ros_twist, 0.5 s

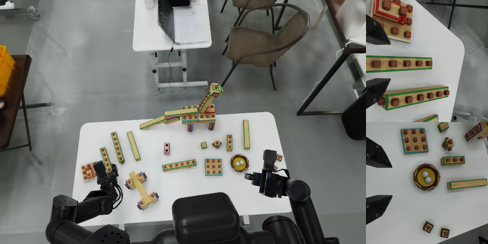R 311 -299 231, 34 -1 -94, -23 -97 -8, 47. L 456 439 62, 66 25 -71, 35 -94 -1, 57. Camera 7 38 1464, 45 -2 -89, -7 -100 -1

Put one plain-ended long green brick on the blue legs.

right_twist: {linear: {x: 0.000, y: 0.000, z: 0.000}, angular: {x: 0.00, y: 0.00, z: 0.00}}
right_gripper: {position: 0.047}
left_twist: {linear: {x: 0.048, y: 0.010, z: -0.047}, angular: {x: -0.02, y: 0.00, z: 0.00}}
left_gripper: {position: 0.057}
